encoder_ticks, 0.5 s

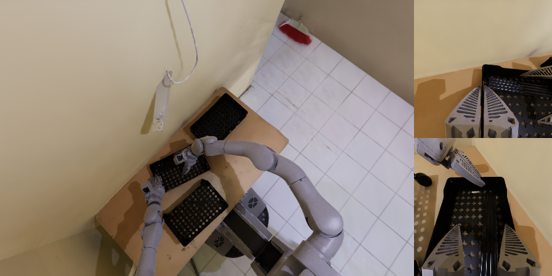R joints 8 -21 -118 -54 68 -18 32, 625 -10 28, 18 47 -86, 93 -36 0, 119. L joints -13 40 130 -79 -113 2 8, 678 141 40, 58 -33 -75, -34 -93 15, 6. Camera 400 -34 1366, 16 -16 -97, -72 -69 -1
2142,1811,707,1439,2822,1838,2415,119,1898,2506,3523,1144,759,2070,2137,6

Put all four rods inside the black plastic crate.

2138,1814,710,1444,2817,1839,2417,71,1898,2506,3523,1144,759,2070,2137,0
